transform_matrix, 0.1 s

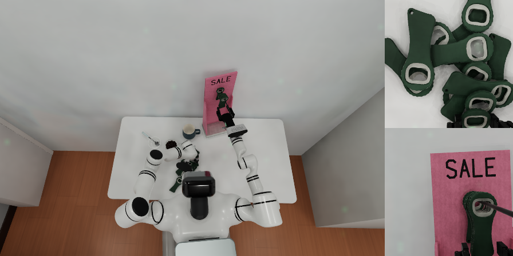R 549 -160 350, 97 24 -4, 24 -97 -3, 47. L 369 22 33, 16 -5 -99, 52 85 4, 45. Camera -107 21 1411, 46 0 -89, -3 -100 -1
right matrix: 0.041 0.240 0.970 0.549 -0.018 -0.970 0.241 -0.160 0.999 -0.027 -0.035 0.350; gripper: 0.047
left matrix: -0.840 0.517 0.161 0.369 0.516 0.855 -0.051 0.022 -0.164 0.040 -0.986 0.033; gripper: 0.045

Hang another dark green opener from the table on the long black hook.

right matrix: 0.048 0.238 0.970 0.501 -0.014 -0.971 0.239 -0.173 0.999 -0.025 -0.043 0.345; gripper: 0.049
left matrix: -0.842 0.514 0.162 0.371 0.514 0.856 -0.048 0.024 -0.163 0.043 -0.986 0.046; gripper: 0.000
